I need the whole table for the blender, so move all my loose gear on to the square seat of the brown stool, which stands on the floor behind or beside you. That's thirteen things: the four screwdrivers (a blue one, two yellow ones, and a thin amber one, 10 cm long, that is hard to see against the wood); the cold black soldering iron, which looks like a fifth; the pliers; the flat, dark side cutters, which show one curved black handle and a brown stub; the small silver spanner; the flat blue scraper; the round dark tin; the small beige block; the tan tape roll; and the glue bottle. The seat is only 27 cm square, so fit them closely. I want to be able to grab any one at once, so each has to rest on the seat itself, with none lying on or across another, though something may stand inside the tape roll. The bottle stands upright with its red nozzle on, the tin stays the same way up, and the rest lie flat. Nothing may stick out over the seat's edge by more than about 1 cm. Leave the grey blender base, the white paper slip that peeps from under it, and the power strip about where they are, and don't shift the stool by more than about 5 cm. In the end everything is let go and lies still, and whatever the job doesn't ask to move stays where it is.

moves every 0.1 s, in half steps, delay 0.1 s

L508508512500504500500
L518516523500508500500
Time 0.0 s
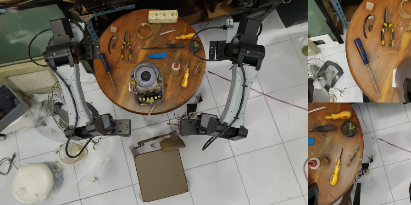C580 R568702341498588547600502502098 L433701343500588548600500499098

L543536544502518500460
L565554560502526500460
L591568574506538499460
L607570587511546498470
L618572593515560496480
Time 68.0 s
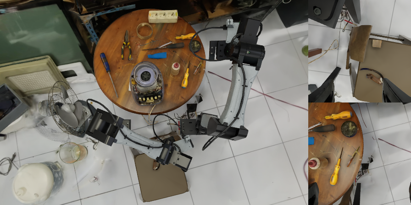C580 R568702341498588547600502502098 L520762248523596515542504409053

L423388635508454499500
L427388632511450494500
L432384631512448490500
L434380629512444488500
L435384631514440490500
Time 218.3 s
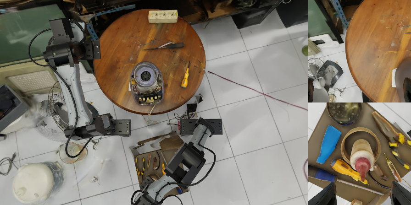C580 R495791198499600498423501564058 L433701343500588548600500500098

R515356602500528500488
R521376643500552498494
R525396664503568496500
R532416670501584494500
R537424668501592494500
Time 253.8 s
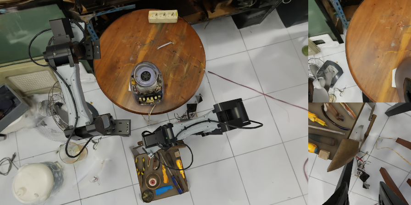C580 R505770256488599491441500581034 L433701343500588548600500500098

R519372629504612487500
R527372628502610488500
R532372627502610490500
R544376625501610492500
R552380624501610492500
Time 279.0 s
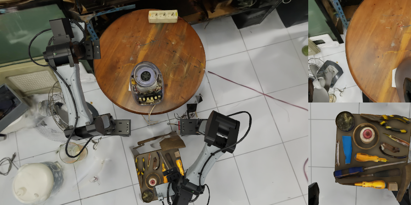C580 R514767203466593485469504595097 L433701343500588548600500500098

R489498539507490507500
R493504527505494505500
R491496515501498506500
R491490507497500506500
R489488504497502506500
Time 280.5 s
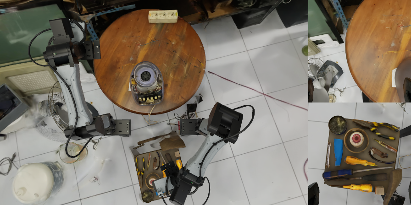C580 R511765209462591485463500593097 L433701343500588548600500500098

hold
hold
hold
hold
hold
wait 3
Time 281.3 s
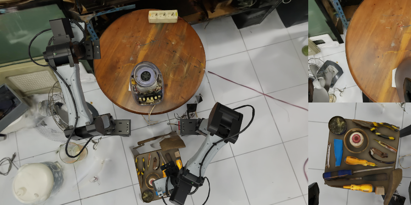C580 R511765209462591485464500593097 L433701343500588548600500500098

hold
hold
hold
hold
hold
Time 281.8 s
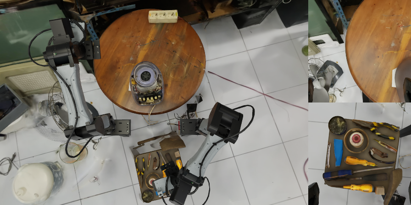C580 R511765209462591485464500593097 L433701343500588548600500500098

done
